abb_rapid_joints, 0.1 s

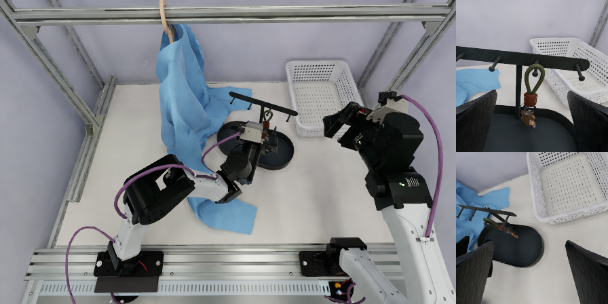R joints 0 47 53 -22 -1 20, 303 -290 307, 96 3 -28, -7 -93 -35, 84. L joints -58 120 62 75 -39 3, 379 -96 195, 93 -30 21, -33 -94 11, 84. Camera -109 -2 855, 51 1 -86, 0 -100 -1
T_ROB_R: MoveAbsJ [0.2,46.9,52.9,-22.1,-0.8,20.4], vmax, fine, tool0;
T_ROB_R: g_MoveTo 84.2;
T_ROB_L: MoveAbsJ [-58.4,120.0,62.1,74.7,-38.8,3.3], vmax, fine, tool0;
T_ROB_L: g_MoveTo 84.2;

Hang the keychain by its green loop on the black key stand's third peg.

T_ROB_L: MoveAbsJ [-59.6,116.4,58.5,75.7,-40.3,4.3], vmax, fine, tool0;
